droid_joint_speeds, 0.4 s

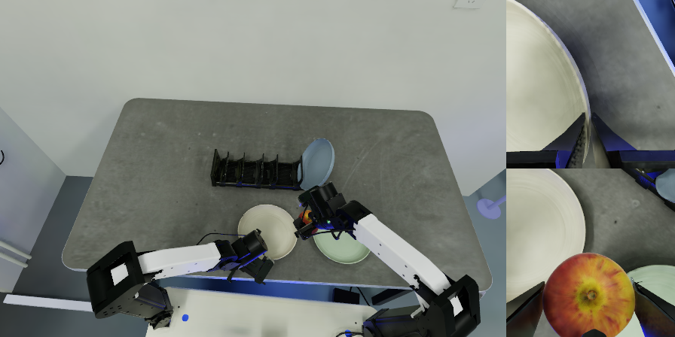R joints 35 83 64 -45 0 -3, 286 -107 119, 32 24 -91, 61 -79 1, 68. L joints -58 84 42 -25 -11 66, 194 64 33, 36 -22 -91, -77 47 -42, 4. Camera -92 44 959, 55 4 -84, 9 -100 1

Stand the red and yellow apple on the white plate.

[0.00, 0.00, 0.00, 0.00, 0.00, 0.00, 0.41, -0.01, 0.01, 0.01, -0.01, -0.02, 0.00, 0.79]
